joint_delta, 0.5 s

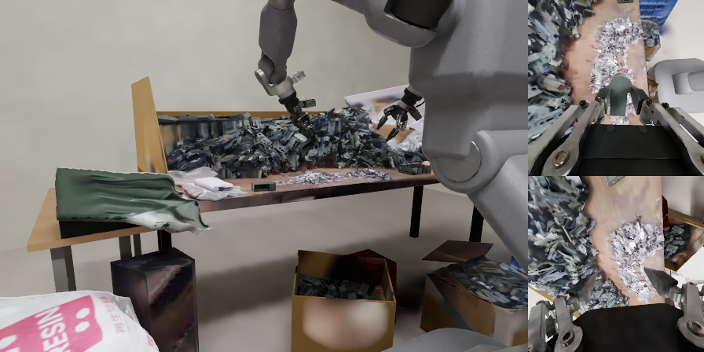R joints -95 -48 42 125 -104 18 -4, 474 -186 170, 52 23 -82, -85 26 -46, 88. L joints 118 66 -52 -81 -84 -13 49, 527 107 157, -2 -56 -83, -100 8 -3, 34. Camera -499 775 262, 89 -41 -20, -42 -91 0

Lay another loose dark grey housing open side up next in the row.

R372493629587581459202501 L600508381540212729486466
